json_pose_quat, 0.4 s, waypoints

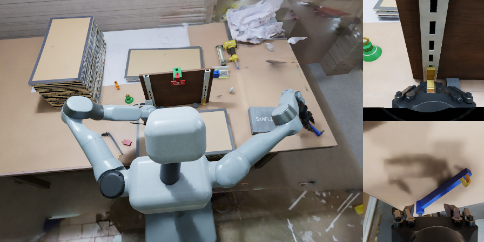R 317 -897 37, -35 -67 -65, 88 -48 1, 65. L 553 97 40, 64 1 -77, 1 -100 0, 16. Camera -193 -37 1215, 47 -3 -88, -9 -100 -1
{"right": {"position": [0.317, -0.897, 0.037], "rotation": [0.217, 0.783, 0.462, -0.355], "gripper": 0.065}, "left": {"position": [0.553, 0.097, 0.040], "rotation": [0.004, -0.940, -0.005, -0.341], "gripper": 0.016}}

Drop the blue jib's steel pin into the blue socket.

{"right": {"rotation": [0.213, 0.786, 0.465, -0.348], "gripper": 0.066}, "left": {"position": [0.554, 0.097, 0.034], "rotation": [0.004, -0.939, -0.005, -0.343], "gripper": 0.000}}
